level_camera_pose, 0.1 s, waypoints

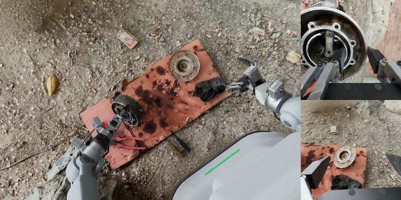R 284 1028 237, -56 56 61, 73 -1 68, 101. L -94 1133 93, 52 36 77, 21 -93 30, 40. Camera 1283, 0 99 11, 100 0 0
R571757309444556561573499568101 L477783273552536577521407530040

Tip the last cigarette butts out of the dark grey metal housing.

L476783273551535578519406530000
